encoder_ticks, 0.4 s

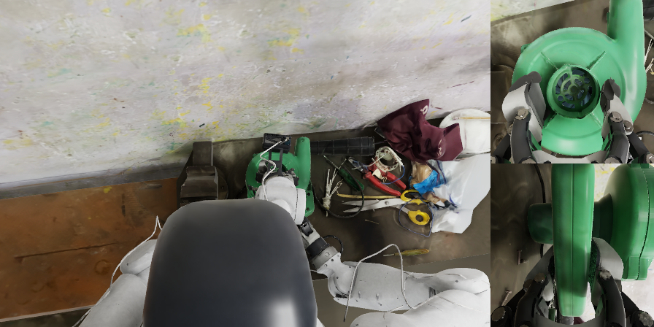R joints -49 -33 -14 -93 -140 49 33, 367 -161 80, 83 55 -4, 5 0 100, 32. L joints 39 -102 -27 -79 84 56 -83, 455 -132 187, 62 -8 -78, -16 -99 -3, 63. Camera 56 -31 1208, 39 -2 -92, -6 -100 -1
1495,1671,1891,984,453,2609,2423,32,2491,883,1743,1147,3001,2686,1099,63

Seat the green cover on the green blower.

1496,1674,1891,980,456,2606,2420,45,2493,883,1744,1145,3001,2689,1097,82
